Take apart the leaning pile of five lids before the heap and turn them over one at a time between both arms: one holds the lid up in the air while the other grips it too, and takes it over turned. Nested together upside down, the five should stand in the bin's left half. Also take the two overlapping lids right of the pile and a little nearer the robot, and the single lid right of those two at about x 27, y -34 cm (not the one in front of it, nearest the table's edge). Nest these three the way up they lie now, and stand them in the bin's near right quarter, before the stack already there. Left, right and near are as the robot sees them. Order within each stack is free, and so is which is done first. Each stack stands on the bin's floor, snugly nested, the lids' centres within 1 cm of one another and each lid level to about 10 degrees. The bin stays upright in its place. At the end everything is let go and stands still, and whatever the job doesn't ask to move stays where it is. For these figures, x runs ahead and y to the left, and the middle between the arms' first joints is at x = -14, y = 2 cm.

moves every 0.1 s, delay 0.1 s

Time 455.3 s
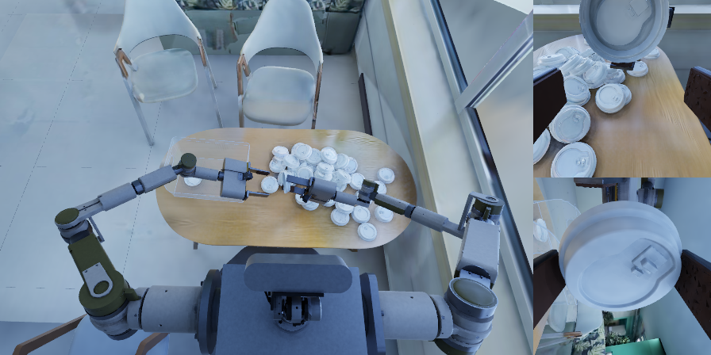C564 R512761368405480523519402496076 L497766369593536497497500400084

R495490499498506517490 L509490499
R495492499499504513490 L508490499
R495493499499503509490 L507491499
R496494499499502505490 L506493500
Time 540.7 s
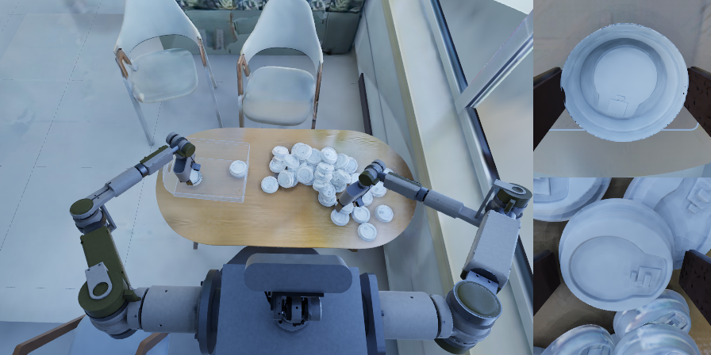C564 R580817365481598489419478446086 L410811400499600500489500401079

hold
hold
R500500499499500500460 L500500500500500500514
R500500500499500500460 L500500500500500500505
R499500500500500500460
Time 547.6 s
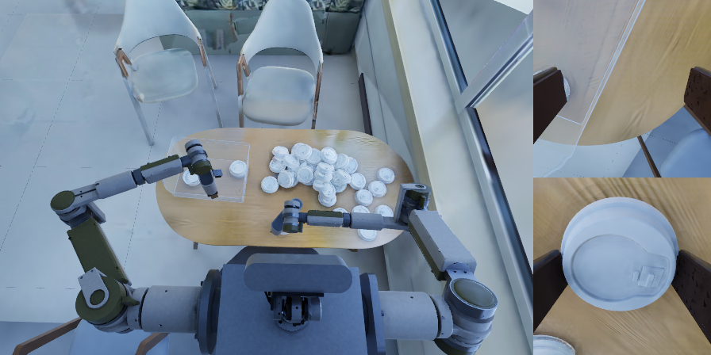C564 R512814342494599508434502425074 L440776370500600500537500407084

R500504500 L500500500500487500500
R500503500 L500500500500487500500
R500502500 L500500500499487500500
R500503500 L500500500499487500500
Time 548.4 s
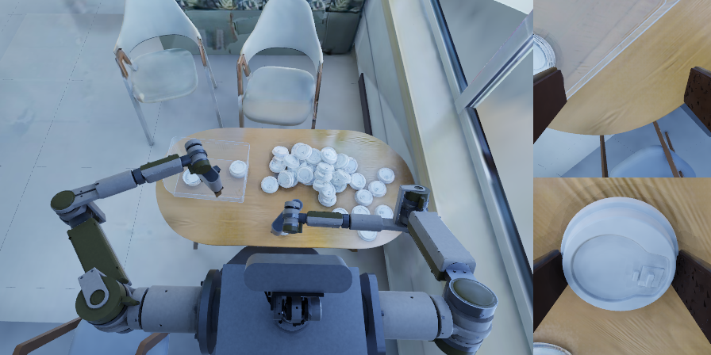C564 R512816343494600508434502425074 L440776370500600499571499429084

R500502500 L500500500500487500500
R500502500 L500500500500487500500
R500502500 L500500500500486500500
R501502500 L500500500500486500500
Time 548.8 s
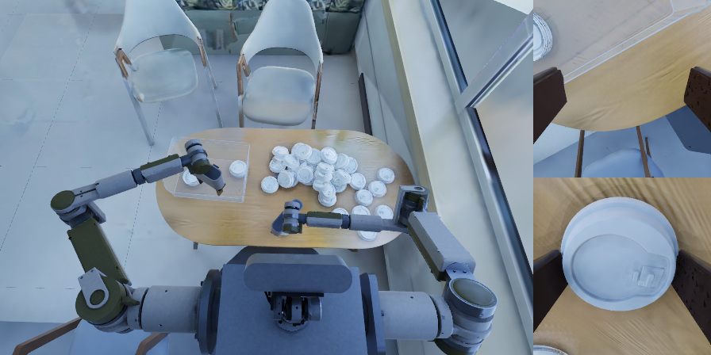C564 R512817343494600508434502425074 L440776370500600499584499446084

R500502499 L500500500500487500500
R500503499 L500500500500490500500
R500502500 L500500500500492500500
L500500500500496500500
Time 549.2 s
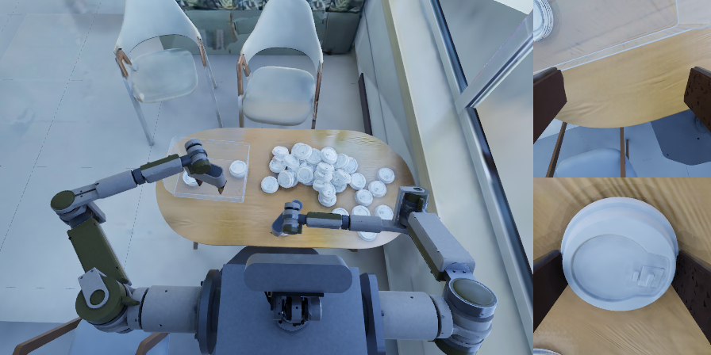C564 R512818343494600508434502425074 L440776370500600499592500462084

hold
hold
hold
R500500500500500500514
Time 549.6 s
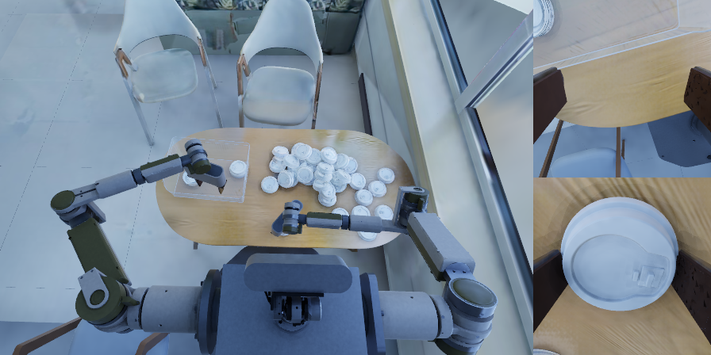C564 R512818343494600508434502425074 L440776370500600499593500464084

R500501500500500500511
R500500500500500500506
hold
hold
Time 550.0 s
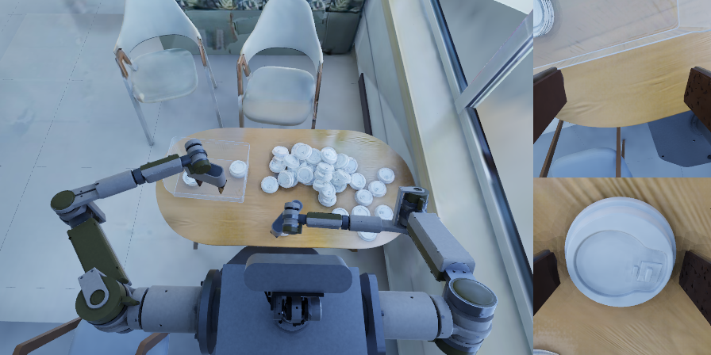C564 R512818343494599508434502425086 L440776370500600499593500464084

hold
R500495500
R500489500
R500486500
R500486501
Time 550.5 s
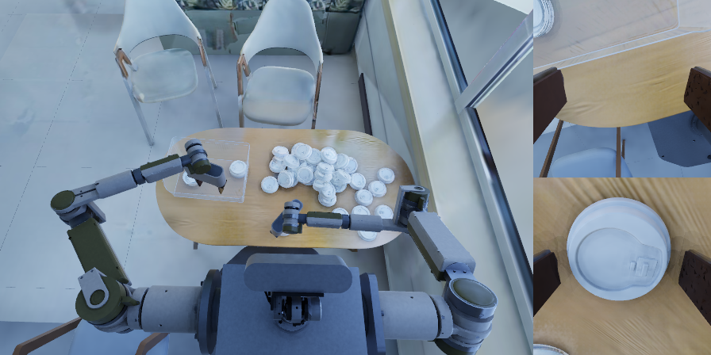C564 R512816342494600508434502425086 L440776370500600499593500464084

R500487501
R500488500
R500491500
R500493501
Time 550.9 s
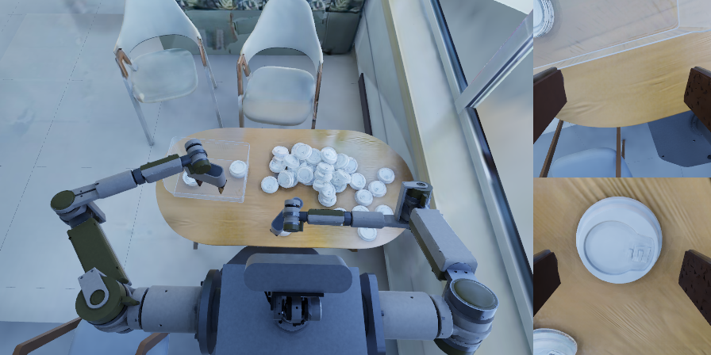C564 R512810342494600508434502425086 L440776370500600499593500464084

R500495501
R500496500
hold
hold
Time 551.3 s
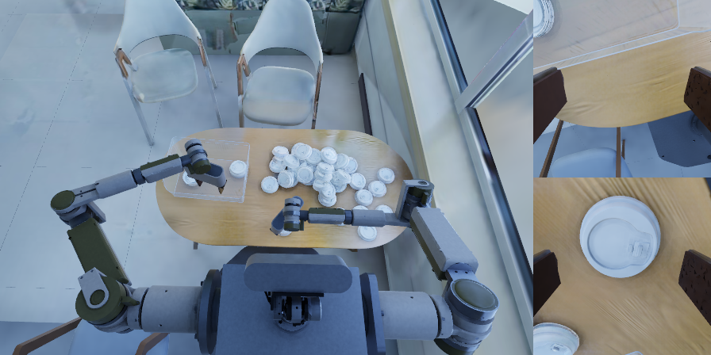C564 R512808342494599508434502425086 L440776370500600499593500464084

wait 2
R508502503500501500500
R531506511498504499500
R560510519497507497500
R582509524497509497500
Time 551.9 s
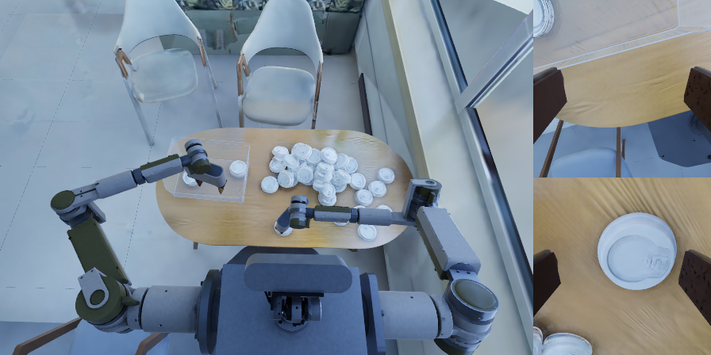C564 R521810345495600506431501427086 L440776370500600499593500464084

R594506524497511497500
R597502520497512497500
R587498513497512498500
R569495508499510499500
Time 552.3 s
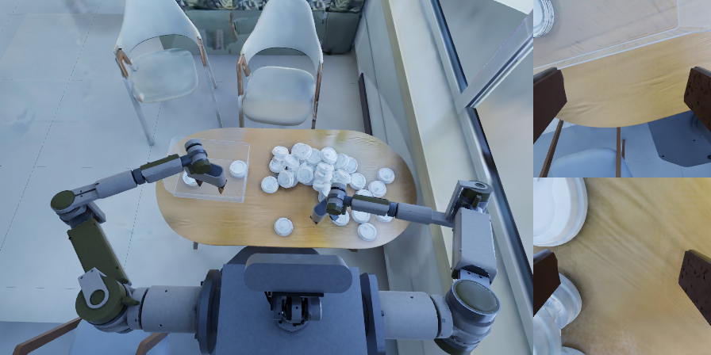C564 R559812352499600501421500439086 L440776370500600499593500464084

R542496504500506499500
R517498501
R503499500
hold
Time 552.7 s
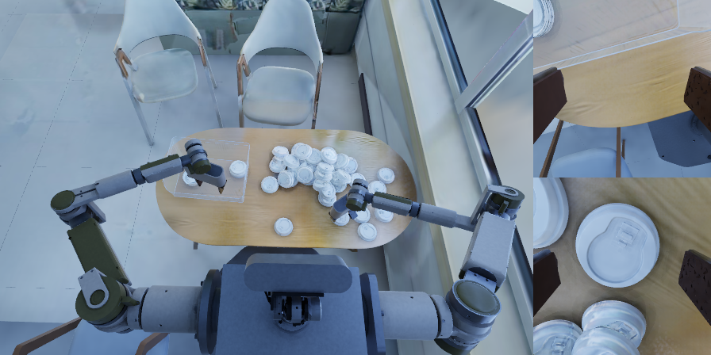C564 R574811353500600501416501445085 L440776370500600499593500464084

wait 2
L506512491
L521538470500500501500
L533553452
L530541457499501499500
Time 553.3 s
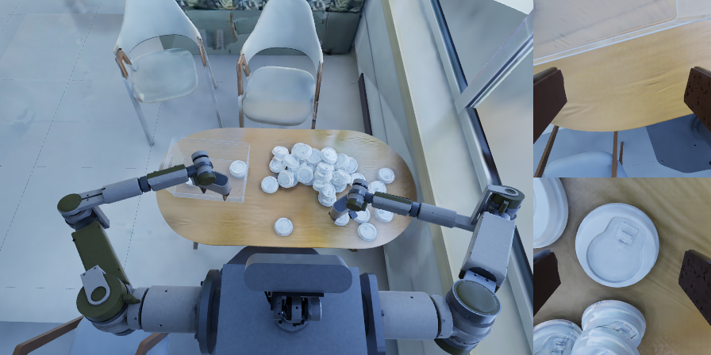C564 R574811353500600501416501445085 L447789360499600500594501465084

L514517479
L502503495
hold
hold
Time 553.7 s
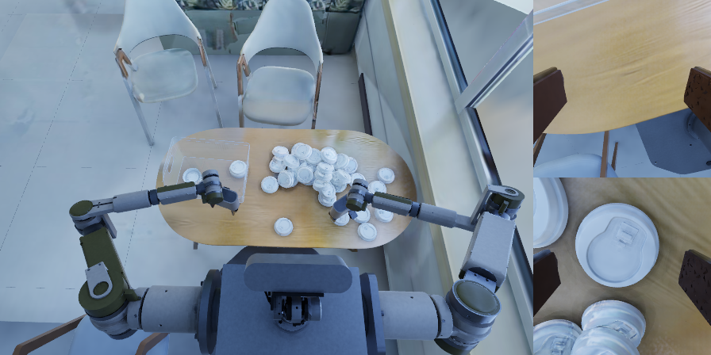C564 R574811353500600501416501445085 L451794354500600499593499463084

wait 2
L504502501
L516508503
L532516504
L547522502
L560524498500501501500
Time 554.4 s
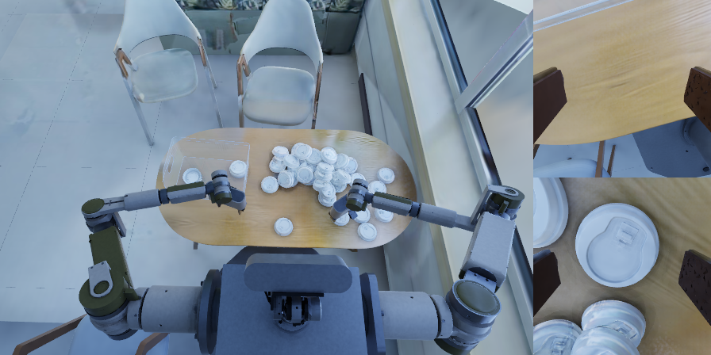C564 R574811353500600501416501445085 L460798356500600500593500464084

L570525493
L575523487
L575519482
L572514478
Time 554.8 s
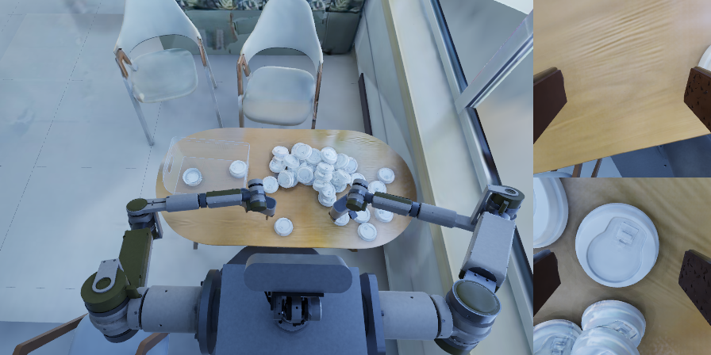C564 R574811353500600501416501445085 L489809352499600500593501464084

L563510478
L548506480
L528502487500500499500
L512500495
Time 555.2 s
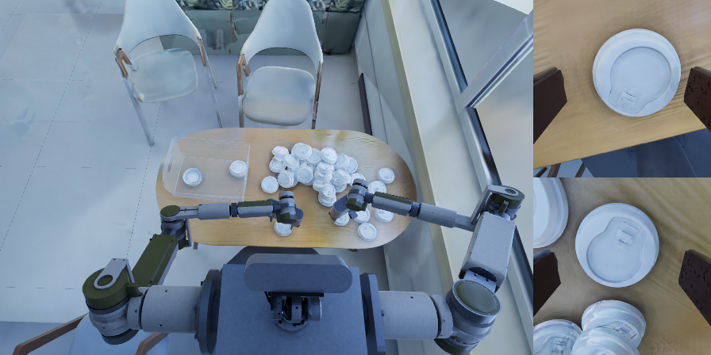C564 R574811353500600501416501445085 L512813343500600500593500463084

hold
hold
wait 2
R501503500500499500500 L499502499
R502506501 L498505499
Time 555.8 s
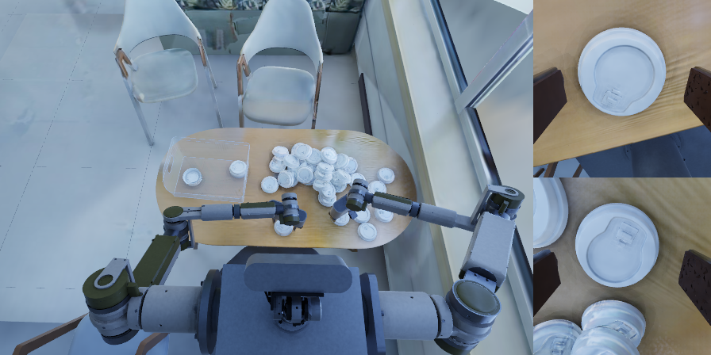C564 R574811353500600501417500445085 L513813343500600500593500463084

R502507500499498501500 L498505499
R501507500 L499505499
R501506500500498500500 L499504499
R501505499 L499504500
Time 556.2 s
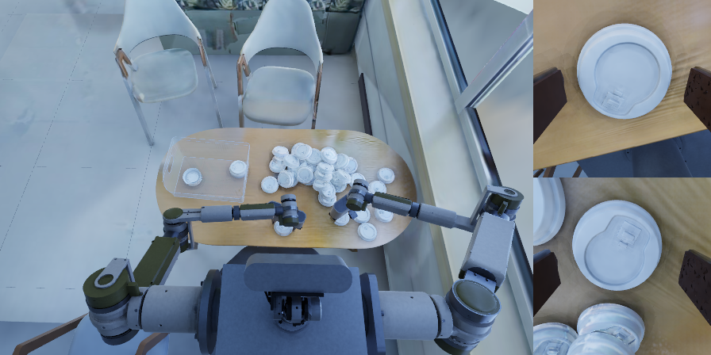C564 R574813353499600500418499442085 L513815342500600500593500464084

R501505500500498500500 L500504500
R501505500500497500500 L500503499
R500504500 L500503500
R500504500500498500500 L499503500
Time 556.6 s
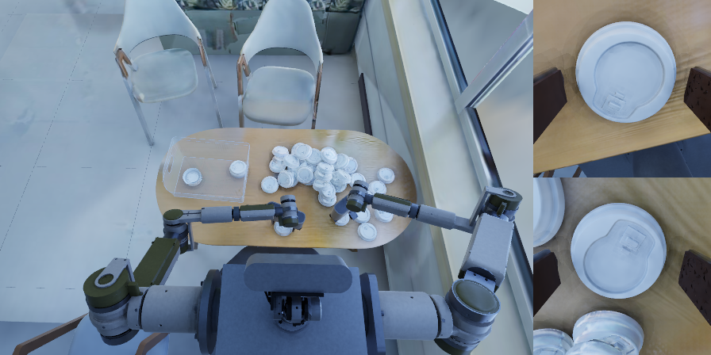C564 R575815353499600500420499440085 L512816342500600500593500464084

R500503500 L500503500
R500503500500499500500 L500503500
R500503500 L500502500
R500503500 L500502500
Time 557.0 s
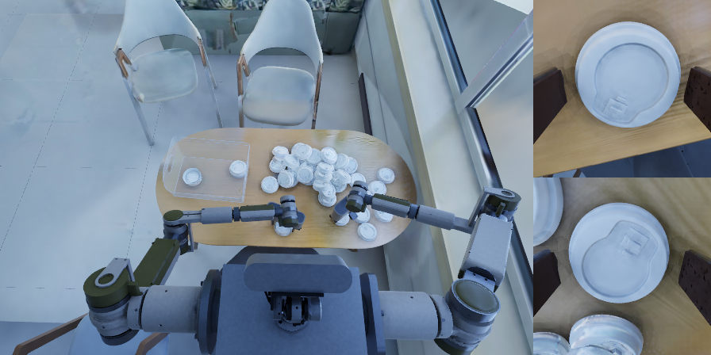C564 R575816353499600500422499438085 L512817342500600500593500464084

R500503500 L500502500
R500502500 L500502500
R500502500 L500502499
R500502500 L500502500
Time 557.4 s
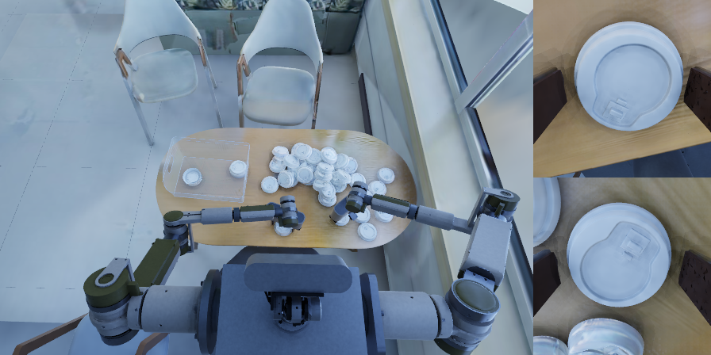C564 R575817353499600500422499438085 L512818342499600500593501464084

R500502500 L500502500
R500503500 L500502500
R500503500 L500502500
R500502500 L500502500
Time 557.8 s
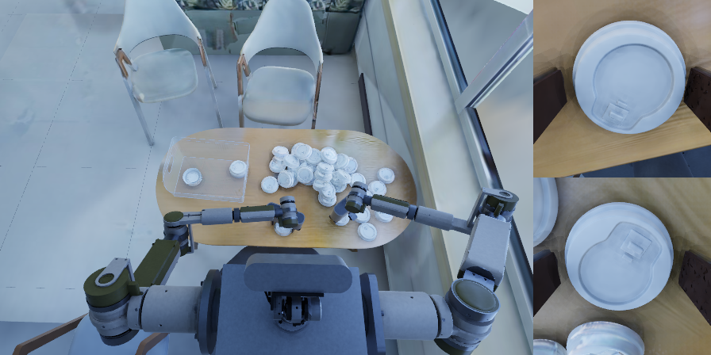C564 R575818353499600500422499438085 L512819342500600500593500464084

R500502500 L500502500
R500502500 L500502500
hold
hold
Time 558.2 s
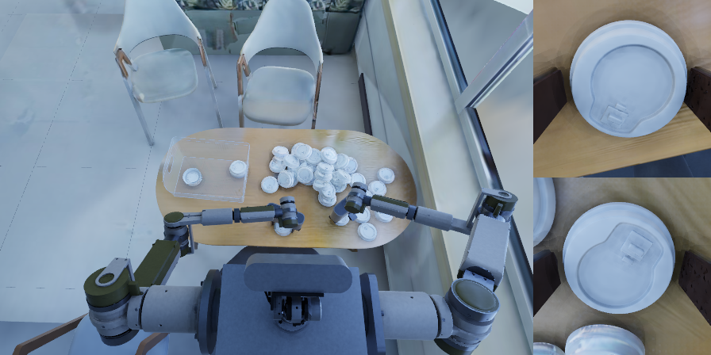C564 R575819353499600500422499438085 L512820342500600500593500464084

hold
hold
R500501500500500500460 L500500500500500500460
R500500500500500500460 L500500500500500500460
R500500500500500500460 L500500500500500500460
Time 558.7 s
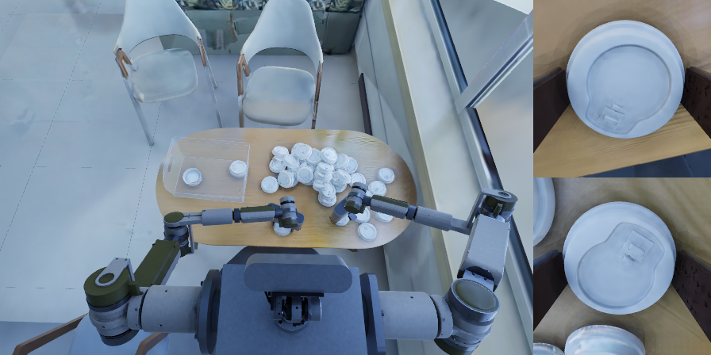C564 R575819353499600500422499438075 L512820342499600500593500464078

R500500500500500500460 L500500500500500500460
R500500500500500500460 L500500500500500500460
R500494500 L500494500
R501489500 L500489500
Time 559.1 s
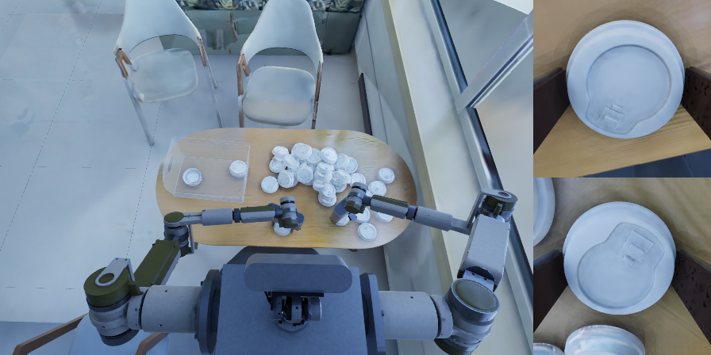C564 R575819353499600500422499438074 L512820342500600500593500464077

R499488500 L500488500
R500488500 L500489500
R500491500 L500491501
R500493501 L500493501
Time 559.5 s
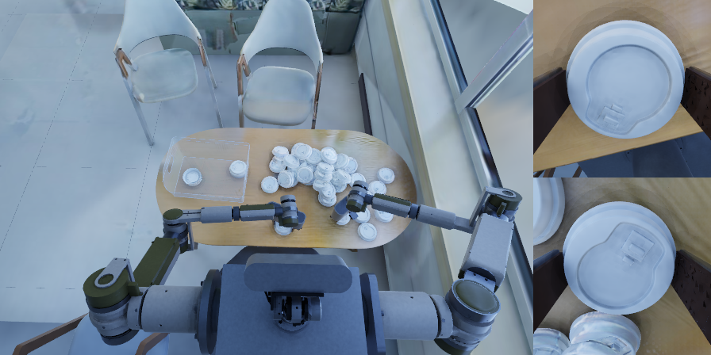C564 R575815353499600500422499437074 L513815342500600500593500463077

R500495500 L500495500
R500497500 L500496500
hold
hold
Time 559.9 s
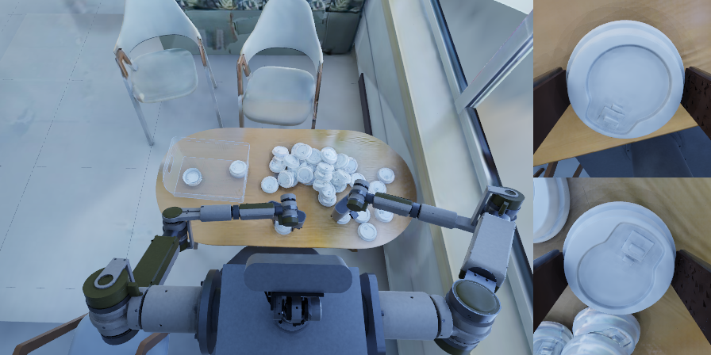C564 R575813353499600500422499437074 L513813342500600500593500463077

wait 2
L495497504
L479487515500497500490
L459474528500495501490
L442460536500494502490
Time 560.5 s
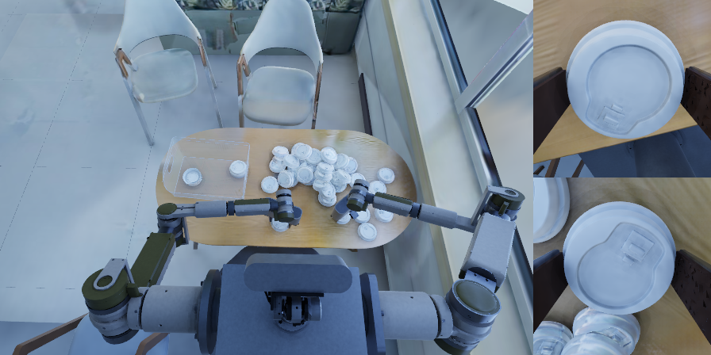C564 R575813353499600500422499438074 L507809346500600499594500466077

L431446537501492502490
L426435533501491502490
L427429524501491501490
L431428513501491499490
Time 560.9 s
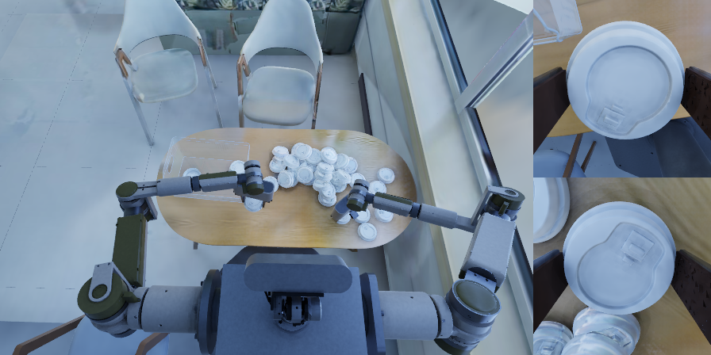C564 R575813353499600500422499438074 L474781361497600499598502478077

L440432502501492498490
L451443496501493499490
L465457493501495499490
L480475494501497499490
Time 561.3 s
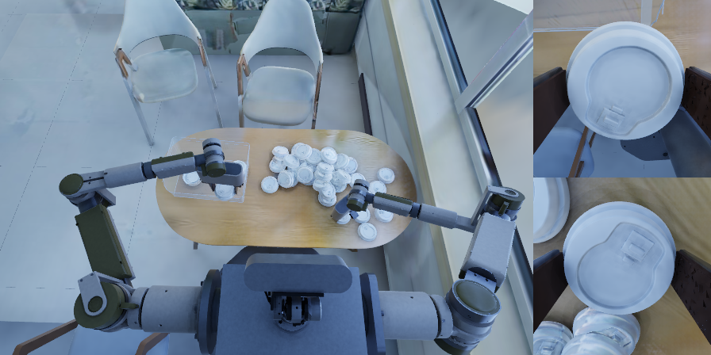C564 R575813353499600500422499438074 L454756360500600499599500488077

L492490499
L499498500
hold
hold
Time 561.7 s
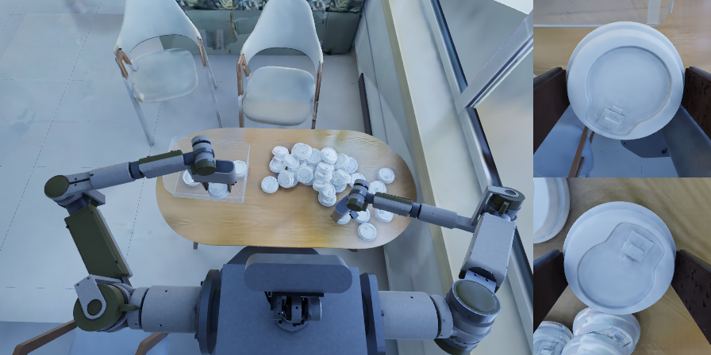C564 R575813353499600500422499438074 L452754359500600500599500489077

hold
L501505505
L504519519500499498490
L507537534500499496490
L505555542499499497490
L499571544
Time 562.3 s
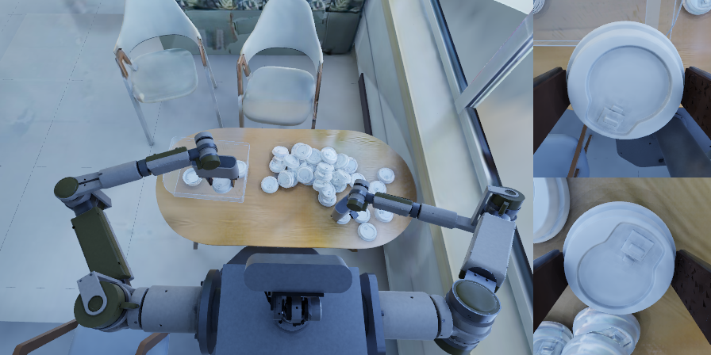C564 R575813353499600500422499438074 L453765371504600500599497490077

L492582539
L486585529500500501490
L482580519500500503490
L482565509499501504490
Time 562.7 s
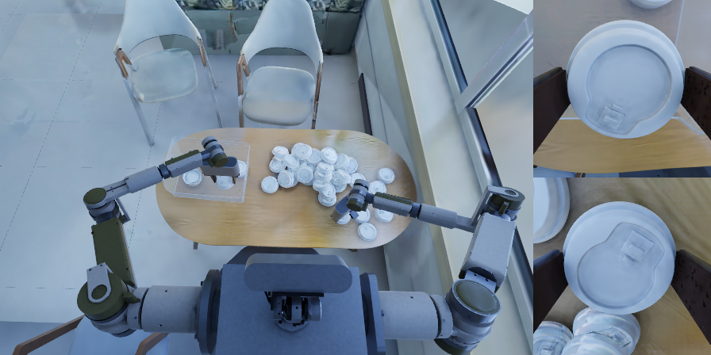C564 R575813353499600500422499438073 L448803388502600501600498490077

L489540502
L496515499
L499503499
hold
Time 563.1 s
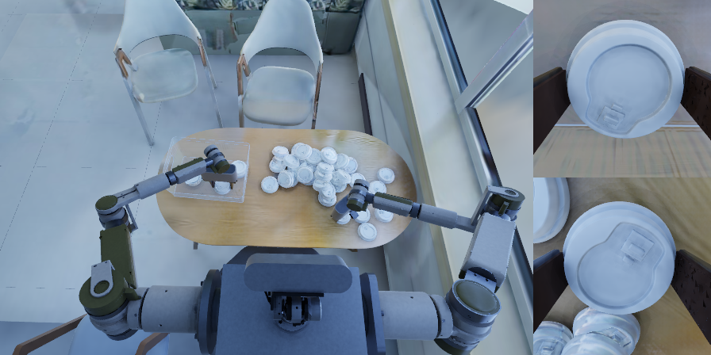C564 R575813353499600500422499438073 L445813388500600500599500490077

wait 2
R493501500500499500490
R476504499500496499490
R453507498500493499490
R432508494499492500490
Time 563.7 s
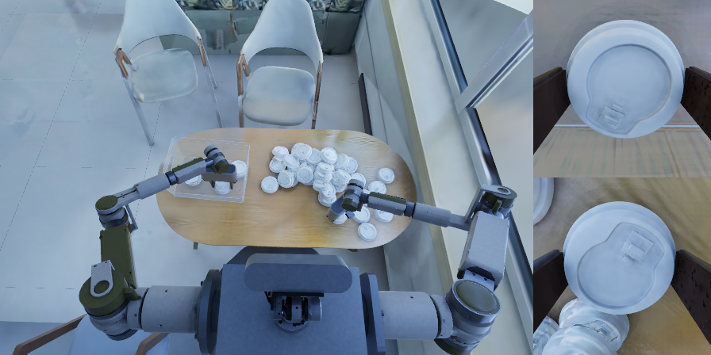C564 R568813353500600500424500435073 L445813388500600500599500490077

R419507489499491500490
R412503482500489501490
R412498477501489501490
R422494476501491501490
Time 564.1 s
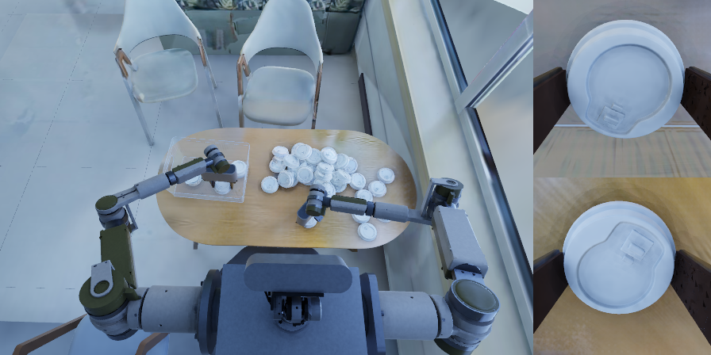C564 R535815349500600500434500425073 L445813388500600500599500490077

R438493478500493501490
R461495485500496501490
R484497494
R498499499
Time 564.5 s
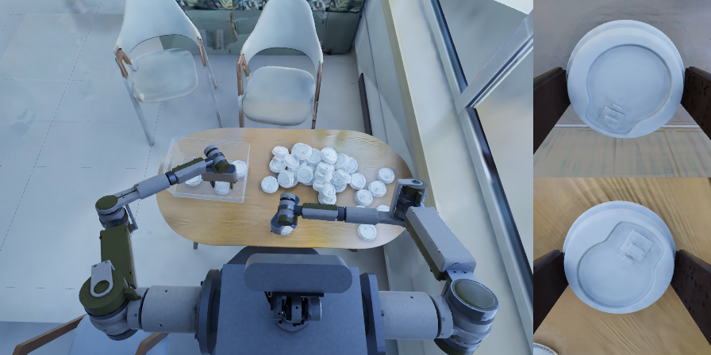C564 R512813342499600500441500419073 L445813388500600500599500490077

hold
hold
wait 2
R499502500 L501501500
R499504500 L500503500
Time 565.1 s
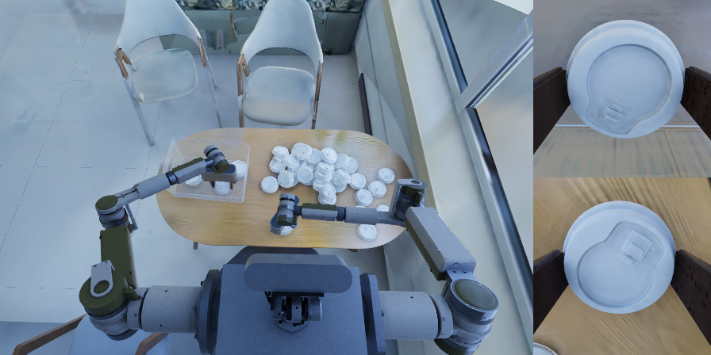C564 R512813342499600500441500419073 L445813388500600500599500490077

R500504500 L500503499
R500503500 L500503499
R500503500 L500503500
R500503500 L500503500
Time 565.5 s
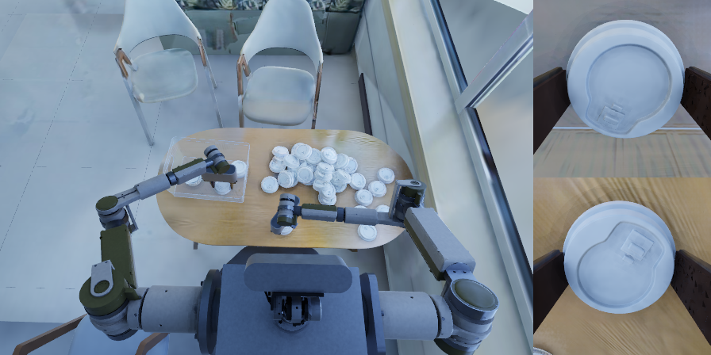C564 R513815342499600500440500420073 L445814388500600500599500490077

R500502500 L501503499
R499502500 L500502500
R499502500 L500502500
R500502500 L500502500
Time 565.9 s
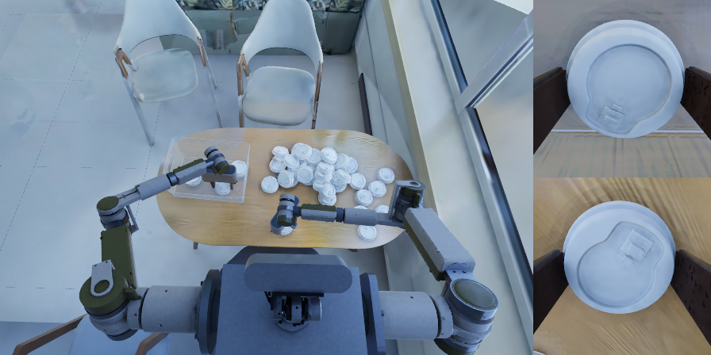C564 R512816343499600500440500420073 L445815388500600500599500490077

R500502500 L500503500
R500502500 L500502500
R500503499 L501502499
R500503499 L501503500
